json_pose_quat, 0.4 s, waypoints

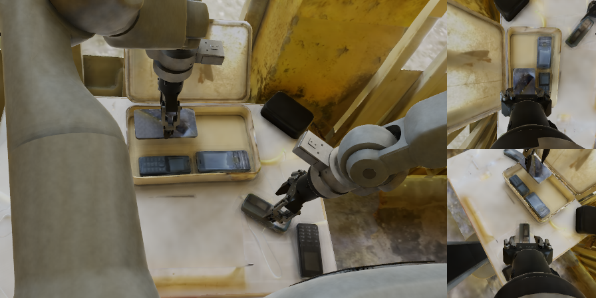R 351 -105 54, 16 23 -96, 81 -59 0, 66. L 563 105 57, -1 0 -100, -100 -2 1, 78. Camera 5 206 861, 50 -23 -83, -13 -97 19
{"right": {"position": [0.351, -0.105, 0.054], "rotation": [0.064, -0.882, -0.450, -0.126], "gripper": 0.066}, "left": {"position": [0.563, 0.105, 0.057], "rotation": [0.001, 0.715, -0.699, -0.003], "gripper": 0.078}}

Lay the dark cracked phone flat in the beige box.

{"right": {"position": [0.351, -0.105, 0.048], "rotation": [0.064, -0.881, -0.453, -0.125], "gripper": 0.056}, "left": {"position": [0.565, 0.105, 0.051], "rotation": [0.000, 0.716, -0.698, -0.002], "gripper": 0.067}}
